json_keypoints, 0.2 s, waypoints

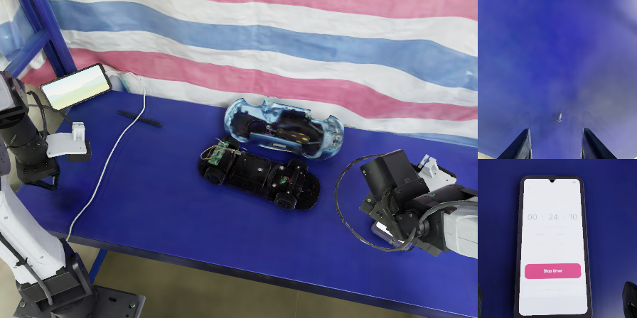R 270 -239 76, 56 -31 -77, -46 -89 2, 98. L 223 474 36, 0 1 -100, -81 -59 -1, 36. Camera -121 9 698, 58 11 -81, 20 -98 1
{"right": {"points": [202.9, -202.1, 168.4, 296.9, -186.6, 74.7, 242.5, -290.9, 76.8]}, "left": {"points": [222.7, 473.1, 155.8, 200.7, 457.6, 35.5, 245.7, 490.6, 36.0]}}

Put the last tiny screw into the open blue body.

{"right": {"points": [203.5, -201.5, 168.1, 297.5, -185.5, 74.5, 243.4, -290.1, 76.3]}, "left": {"points": [224.1, 473.7, 133.7, 199.7, 455.4, 14.5, 243.6, 488.1, 13.1]}}
